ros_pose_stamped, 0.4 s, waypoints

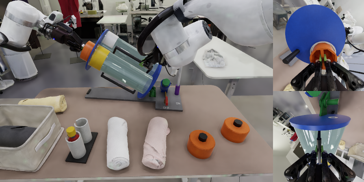R 617 -67 249, 56 59 -59, -83 36 -43, 15. L 646 212 310, -11 -84 -52, -54 -39 74, 11. Camera -94 -39 568, 82 1 -57, 0 -100 -2
right_pose: {position: {x: 0.6168, y: -0.0665, z: 0.2485}, orientation: {x: -0.563, y: 0.690, z: 0.057, w: 0.451}}
right_gripper: {position: 0.0153}
left_pose: {position: {x: 0.6458, y: 0.2115, z: 0.3097}, orientation: {x: 0.830, y: -0.272, z: 0.092, w: 0.479}}
left_gripper: {position: 0.0106}

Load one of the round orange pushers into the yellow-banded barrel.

right_pose: {position: {x: 0.6166, y: -0.0664, z: 0.2484}, orientation: {x: -0.563, y: 0.690, z: 0.057, w: 0.451}}
right_gripper: {position: 0.0002}
left_pose: {position: {x: 0.6443, y: 0.1945, z: 0.2994}, orientation: {x: 0.829, y: -0.271, z: 0.093, w: 0.480}}
left_gripper: {position: 0.0000}
